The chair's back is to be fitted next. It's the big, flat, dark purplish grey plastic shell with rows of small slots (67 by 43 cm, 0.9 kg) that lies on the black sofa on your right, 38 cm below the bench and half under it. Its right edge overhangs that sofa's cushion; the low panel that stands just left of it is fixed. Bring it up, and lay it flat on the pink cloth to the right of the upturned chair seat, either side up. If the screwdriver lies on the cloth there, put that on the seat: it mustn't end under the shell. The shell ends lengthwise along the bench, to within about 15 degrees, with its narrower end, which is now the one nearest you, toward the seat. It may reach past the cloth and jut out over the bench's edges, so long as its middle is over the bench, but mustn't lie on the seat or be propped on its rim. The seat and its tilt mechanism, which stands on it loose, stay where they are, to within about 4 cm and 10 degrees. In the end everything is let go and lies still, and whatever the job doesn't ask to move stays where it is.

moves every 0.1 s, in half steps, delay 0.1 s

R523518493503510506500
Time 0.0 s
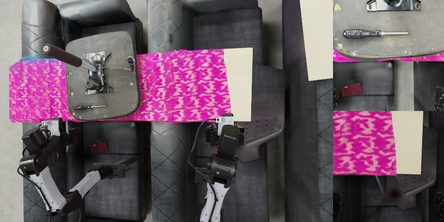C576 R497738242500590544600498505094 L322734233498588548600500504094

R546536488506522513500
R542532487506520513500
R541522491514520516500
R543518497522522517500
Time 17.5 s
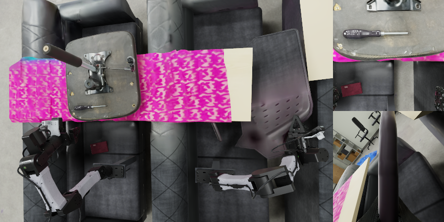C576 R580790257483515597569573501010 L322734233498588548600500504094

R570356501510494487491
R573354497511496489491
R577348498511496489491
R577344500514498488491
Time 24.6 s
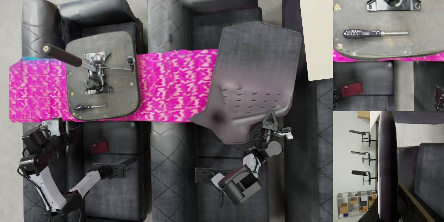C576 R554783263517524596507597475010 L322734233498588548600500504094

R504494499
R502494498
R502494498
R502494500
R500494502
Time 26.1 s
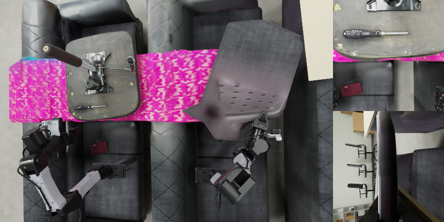C576 R547787262529527592503596471010 L322734233498588548600500504094

R390482524512484502500
R382482527510480503500
R369484532510476503500
R373484530509472505500
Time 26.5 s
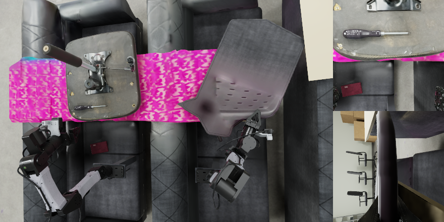C576 R540787263537526589503596471010 L322734233498588548600500504094

R365486531509468505500
R361488531509468505500
R369488528509468507500
R361488531509466507500
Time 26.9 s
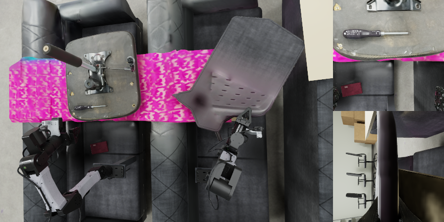C576 R529787266538526589504595470010 L322734233498588548600500504094

R362488527509468509500
R376488523507468507500
R373488518507468507500
R375488514507470507500
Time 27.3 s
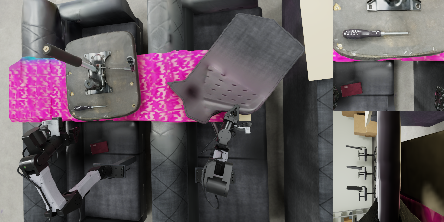C576 R516787270534526591505596471010 L322734233498588548600500504094

R386488512507472507500
R380488511507470507500
R375490512507470509500
R381490513507470509500
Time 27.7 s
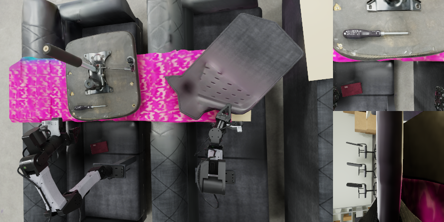C576 R506787271532525591506596471010 L322734233498588548600500504094

R375490512505468509500
R376492508505470509500
R380494509505468509500
R370494508505466509500
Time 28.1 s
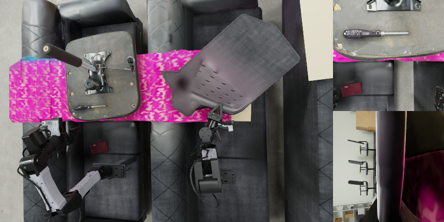C576 R495786271530524592506596473010 L322734233498588548600500504094

R366498505503466508500
R378500505503470508500
R375502500501472508500
R377504497501474506500
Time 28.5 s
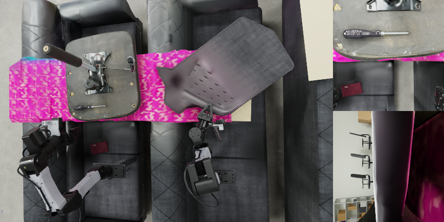C576 R483785272527523594506597475010 L322734233498588548600500504094

R379506497499472506500
R375506500499468508500
R385506498499470506500
R402508494499474506500
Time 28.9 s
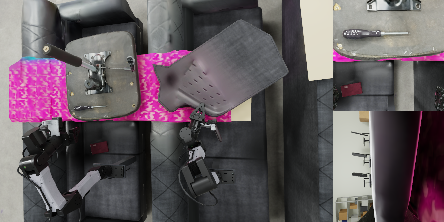C576 R473784272526522594506597476010 L322734233498588548600500504094

R410510493497476506500
R414510493498474504500
R418512494498474504500
R420512494498472504500
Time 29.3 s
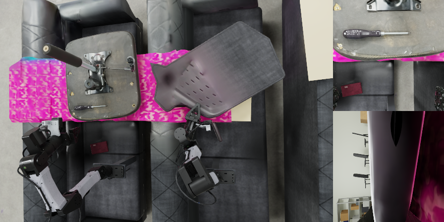C576 R469784271528521594506597477010 L322734233498588548600500504094

R420510494498472504500
R418510494496472503500
R418510494496472503500
R424510494496472503500
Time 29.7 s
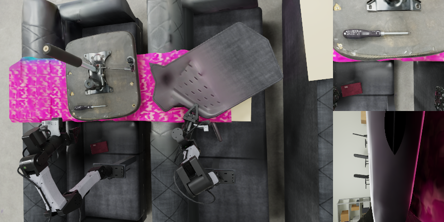C576 R466784271528521594506597477010 L322734233498588548600500504094

R430510495496472503500
R434510496498472504500
R434510496498472504500
R434510496498470504500
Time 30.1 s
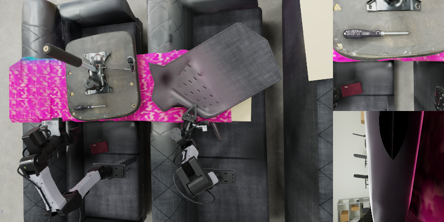C576 R465784271529521594505597477010 L322734233498588548600500504094

R436510496498470504500
R442508499498472504500
R454506500498476504500
R467504502498482504500
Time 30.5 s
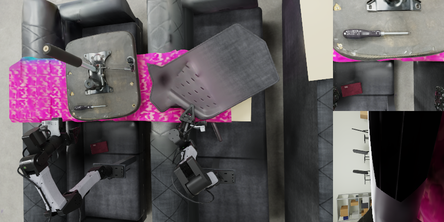C576 R461785270524521595507597477010 L322734233498588548600500504094

R477502503498486504500
R486500502500490502500
R490500501500494502500
R490500501500494502500
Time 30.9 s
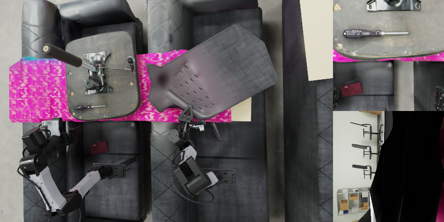C576 R458785270520522595507597476010 L322734233498588548600500504094

R490500501500494502500
R490500501500494502500
R490500501500494502500
R490500501500494502500
R492500501
R494500501
hold
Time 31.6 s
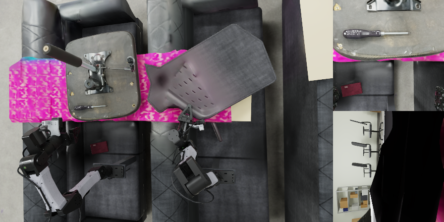C576 R457785270518522596507597476010 L322734233498588548600500504094

hold
hold
hold
R500496500502500502490
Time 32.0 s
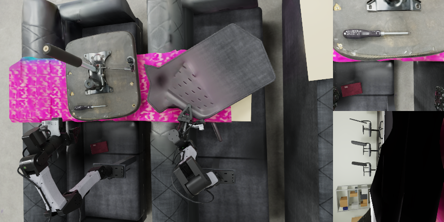C576 R457786270517522596508597476010 L322734233498588548600500504094

R500492500
R500480498504502502491
R500468498508502501491
R500454498512504502491
R502438496518506502491
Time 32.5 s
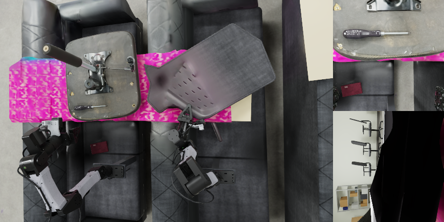C576 R457785270517522596508597476009 L322734233498588548600500504094

R504426497522508501491
R510412497526512501491
R520410499528516502491
R530408500528522502491
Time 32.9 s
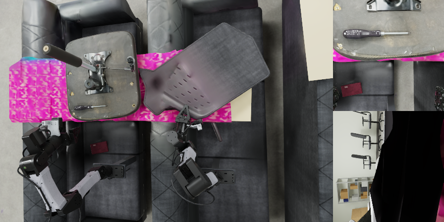C576 R452785269511523597508597476009 L322734233498588548600500504094

R532408502528522502491
R532408502528522502491
R530410504530522502491
R530410504530522502491
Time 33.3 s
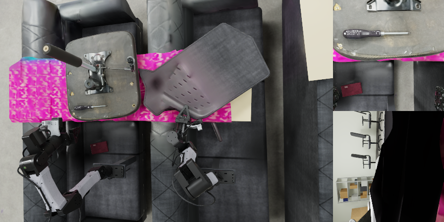C576 R452784269511523597509597476010 L322734233498588548600500504094

R530410504530522502491
R532410504530522502491
R530412504530524502491
R531418506530524506491
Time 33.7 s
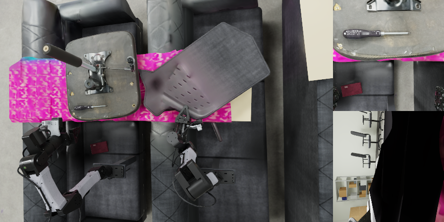C576 R452783269510522597512597477010 L322734233498588548600500504094

R531430506527524509491
R535440507525526513491
R535444507524526515491
R533448506524526517491
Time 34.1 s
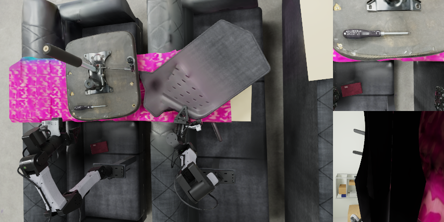C576 R452780269510520598516597479010 L322734233498588548600500504094

R531452506522524517491
R523460507518520514491
R515468506515514512491
R507474505513508510491
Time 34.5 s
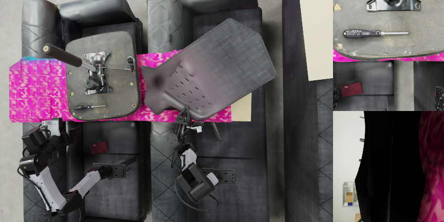C576 R455776269517515597511598483010 L322734233498588548600500504094

R499480506511502509491
R495486505507498507491
R491490505505496505491
R491494505503494504491
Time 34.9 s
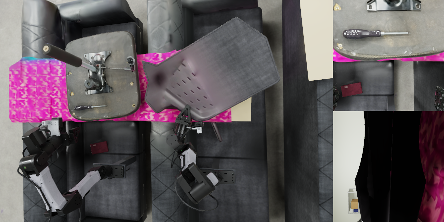C576 R457773269521511597508599487010 L322734233498588548600500504094

R494496503504494502491
R494496503504494502491
R494496503504496502491
R494498501
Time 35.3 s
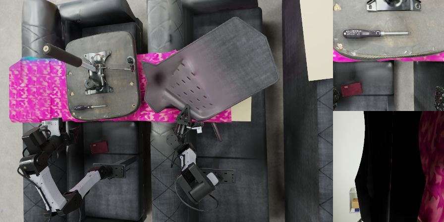C576 R456773269520511597508599487010 L322734233498588548600500504094

R496498501
hold
hold
hold
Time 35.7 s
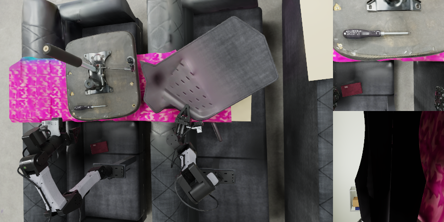C576 R456773269519511598508599487010 L322734233498588548600500504094

hold
hold
R506498497504506502491
R513498494504514502491
R522496489506522503491
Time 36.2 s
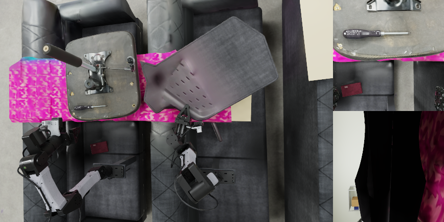C576 R456774269519512597509599487010 L322734233498588548600500504094

R530494486508530503491
R538492485510538503491
R538490483509540505491
R539490481511540507491
